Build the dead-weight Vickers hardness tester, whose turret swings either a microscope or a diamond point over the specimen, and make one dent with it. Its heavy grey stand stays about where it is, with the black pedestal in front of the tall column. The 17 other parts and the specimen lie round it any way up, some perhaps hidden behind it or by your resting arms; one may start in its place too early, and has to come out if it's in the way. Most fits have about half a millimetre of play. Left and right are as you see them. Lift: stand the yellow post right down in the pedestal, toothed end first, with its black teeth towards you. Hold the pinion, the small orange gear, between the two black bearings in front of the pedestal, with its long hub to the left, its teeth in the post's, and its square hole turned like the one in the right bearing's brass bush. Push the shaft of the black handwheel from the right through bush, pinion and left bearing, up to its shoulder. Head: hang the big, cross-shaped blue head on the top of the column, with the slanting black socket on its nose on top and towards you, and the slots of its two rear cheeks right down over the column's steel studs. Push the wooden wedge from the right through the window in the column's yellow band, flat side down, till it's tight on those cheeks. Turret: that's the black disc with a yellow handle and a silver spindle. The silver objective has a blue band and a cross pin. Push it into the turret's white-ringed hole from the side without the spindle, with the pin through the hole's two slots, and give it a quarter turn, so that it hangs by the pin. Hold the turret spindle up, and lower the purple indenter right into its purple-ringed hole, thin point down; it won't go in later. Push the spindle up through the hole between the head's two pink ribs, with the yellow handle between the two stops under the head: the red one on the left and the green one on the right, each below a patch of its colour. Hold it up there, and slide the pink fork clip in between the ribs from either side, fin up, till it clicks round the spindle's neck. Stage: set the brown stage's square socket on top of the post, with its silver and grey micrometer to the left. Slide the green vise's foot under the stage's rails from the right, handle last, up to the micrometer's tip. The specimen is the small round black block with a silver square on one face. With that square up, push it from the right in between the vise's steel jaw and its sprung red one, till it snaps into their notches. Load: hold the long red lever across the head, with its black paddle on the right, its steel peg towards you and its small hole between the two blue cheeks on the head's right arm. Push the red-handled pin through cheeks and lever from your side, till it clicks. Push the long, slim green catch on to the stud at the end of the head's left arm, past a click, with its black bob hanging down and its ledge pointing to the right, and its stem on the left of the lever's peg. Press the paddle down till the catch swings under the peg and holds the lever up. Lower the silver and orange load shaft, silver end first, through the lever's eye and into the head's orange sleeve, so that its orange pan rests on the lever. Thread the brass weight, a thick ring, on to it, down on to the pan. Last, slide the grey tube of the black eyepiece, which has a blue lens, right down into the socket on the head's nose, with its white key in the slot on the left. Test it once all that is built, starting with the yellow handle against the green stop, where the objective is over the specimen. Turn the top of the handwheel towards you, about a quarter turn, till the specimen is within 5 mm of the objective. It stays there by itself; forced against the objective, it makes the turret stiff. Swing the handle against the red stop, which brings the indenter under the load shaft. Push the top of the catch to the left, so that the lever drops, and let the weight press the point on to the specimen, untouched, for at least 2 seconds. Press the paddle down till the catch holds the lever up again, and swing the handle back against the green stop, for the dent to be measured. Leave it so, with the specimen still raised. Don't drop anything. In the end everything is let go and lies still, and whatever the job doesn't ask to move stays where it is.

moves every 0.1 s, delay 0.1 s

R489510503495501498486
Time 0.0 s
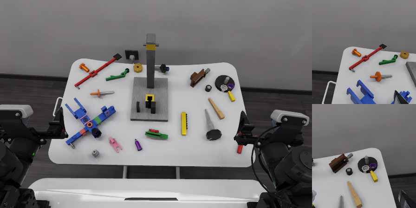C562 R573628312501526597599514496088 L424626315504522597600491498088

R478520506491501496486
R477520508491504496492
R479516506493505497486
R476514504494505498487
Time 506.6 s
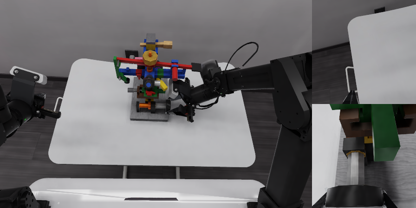C562 R512663336423564501504503600051 L418631328504561579596519480000

R499499501519499500490
R499499501519499500490
R500499501520499500490
R500499502520500500490
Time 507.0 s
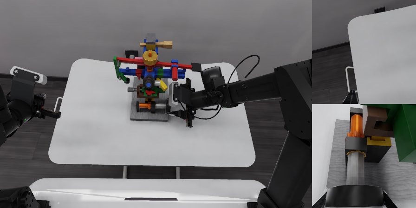C562 R512663336423563514504482598051 L418631328504561579596519480000

R500499501520499500490
R500499501520499499490
R500499501521500499490
R500499501521500499490
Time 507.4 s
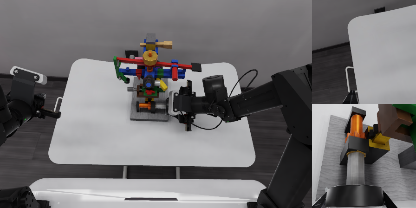C562 R512663336424557531503456590051 L418631328504561579596519480000

R500499501521500500490
R499499501520499500490
R500499501520499500490
R500499501521500499490
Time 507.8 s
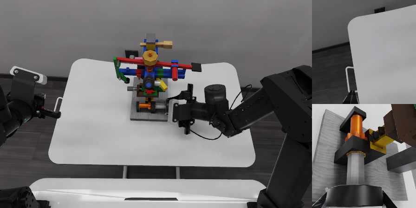C562 R512662336424548543503436577050 L418631328504561579596519480000

R500498501521500499490
R500498501521500499490
R500499501514500499490
R500499501508500499490
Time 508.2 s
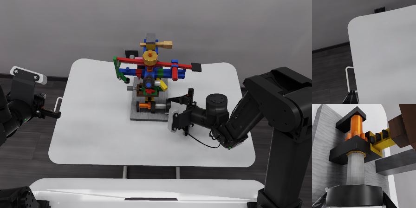C562 R512662337424539552502421562050 L418631328504561579596519480000

R500499500504500499490
R500500500503501499490
hold
hold
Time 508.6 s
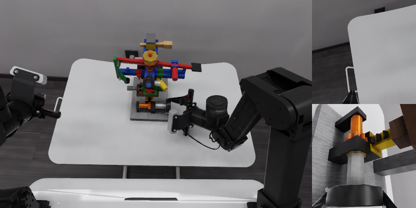C562 R512662337424538553502420560050 L418631328504561579596519480000

hold
hold
hold
hold
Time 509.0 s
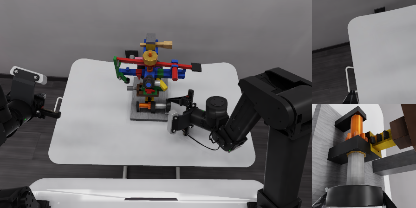C562 R512662337424538554502419559050 L418631328504561579596519480000

hold
R500500501500500500516
R500500500500500500516
R500500500500500500514
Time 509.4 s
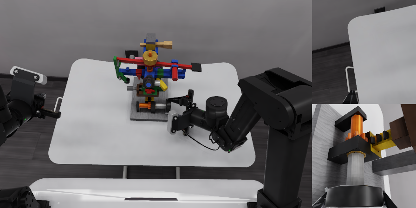C562 R512662337424537554501419558057 L418631328504561579596519480000

hold
R502501501
R502501501
hold
R506498495
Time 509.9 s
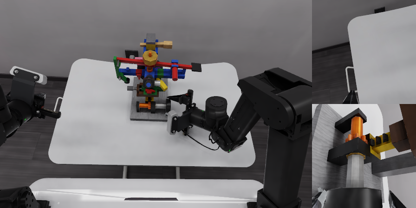C562 R512662336424537553501419558065 L418631328504561579596519480000

R512495491
R516492490
R516490490
R509475491504499504481
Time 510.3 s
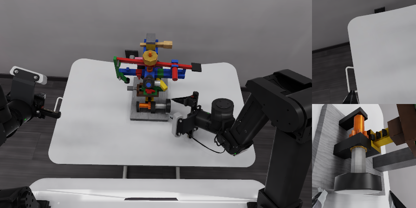C562 R517660333424537554502419559065 L418631328504561579596519480000

R503460493507499508481
R495450497510500512470
R489447499510501514480
R490447499509503515471
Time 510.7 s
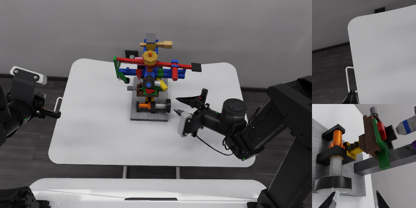C562 R516644331420523556512415551029 L418631328504561579596519480000

R495447501509506515480
R494456507508506513480
R491463513507505512490
R491478514504504507500
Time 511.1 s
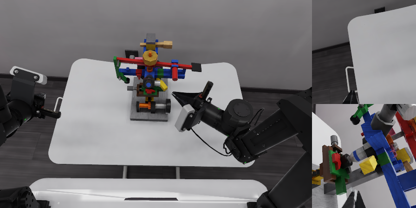C562 R513628332421504561528413541000 L418631328504561579596519480000

R492490512502503503500
R493498506
R494501501
R492500497499507501500
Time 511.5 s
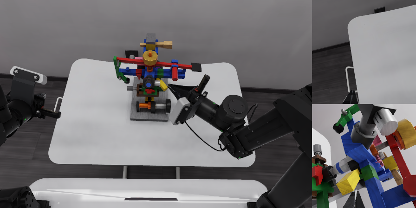C562 R509625334421500561530413540000 L418631328504561579596519480000

R490500495500512501500
R490499495500516501500
R491497496501517501500
R491497498501517501500
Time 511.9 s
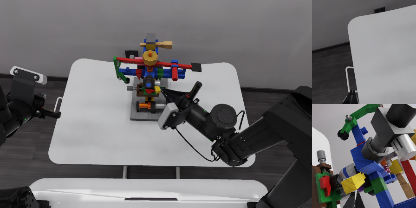C562 R504626330430501572535414536000 L418631328504561579596519480000

R491497499501517501500
R490497500501517501500
R490497500501517500500
R490498501500517500500
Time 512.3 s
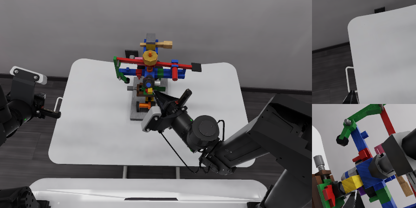C562 R499626329442501582541414529000 L418631328504561579596519480000

R490499503500518500500
R489500503500518500500
R490500503500517499500
R490500505500517499500
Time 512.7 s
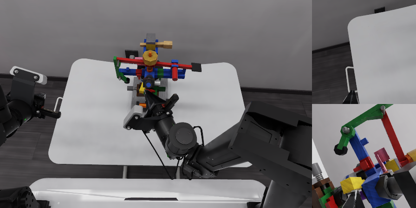C562 R492625329461500592547414520000 L418631328504561579596519480000

R490501507500517499500
R490501507499517499500
R491500506499515499500
R496500504500511499500
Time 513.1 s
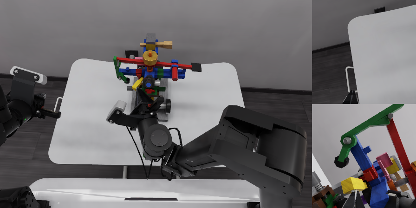C562 R487625331479500598550414511000 L418631328504561579596519480000

R499501502500506499500
R496501502
R496500502
R495500501
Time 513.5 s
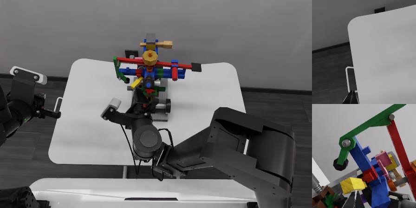C562 R487625331485500599550414508000 L418631328504561579596519480000

R498501501
R500501500
R502501498
R504499496
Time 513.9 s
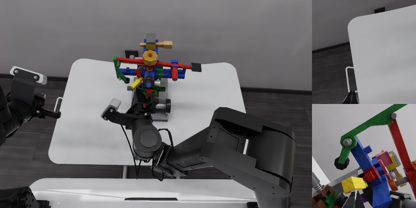C562 R487626331483501599549413509000 L418631328504561579596519480000

R507497496
R506495496
R504495498
R502495499
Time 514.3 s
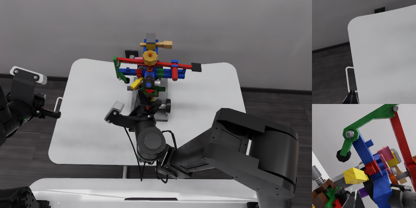C562 R489626329483501599548413509000 L418631328504561579596519480000

R502496500
R502496500
R502496500
R502496500
R502497501
